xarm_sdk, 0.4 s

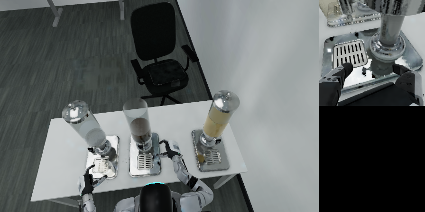R 354 -24 110, 18 77 -61, 97 -25 -3, 70, tips 11 92 173, 10 182 179, -1 112 105, -22 117 102, -41 127 102. L 227 345 143, 70 -64 -32, 68 74 0, 90, tips 13 84 167, 17 196 177, 17 112 102, 38 117 97, 57 126 94. Camera -81 -27 1242, 56 -1 -83, -7 -100 -3
right.set_servo_cartesian([354.4, -23.9, 110.0, -177.6, -52.1, 73.7])
right.set_gripper_position(617)
right.move_thumb(10.9, 91.8, 173.2)
right.move_index(9.8, 181.9, 178.6)
right.move_middle(-1.2, 112.4, 104.6)
right.move_ring(-21.9, 117.4, 101.9)
right.move_little(-41.0, 127.0, 101.8)
left.set_servo_cartesian([226.7, 345.5, 142.9, -179.4, 71.4, 138.1])
left.set_gripper_position(793)
left.move_thumb(13.2, 84.4, 167.2)
left.move_index(17.0, 195.8, 176.8)
left.move_middle(17.0, 111.6, 101.7)
left.move_ring(37.8, 116.9, 96.6)
left.move_little(57.1, 126.0, 93.7)

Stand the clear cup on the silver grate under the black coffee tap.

right.set_servo_cartesian([358.4, -35.2, 116.3, -178.1, -52.6, 72.5])
right.set_gripper_position(681)
right.move_thumb(10.9, 92.5, 173.1)
right.move_index(9.7, 181.7, 178.6)
left.set_servo_cartesian([216.3, 353.0, 120.0, -176.5, 69.4, 141.8])
left.set_gripper_position(849)
left.move_thumb(13.2, 84.8, 167.2)
left.move_index(17.0, 195.6, 176.8)
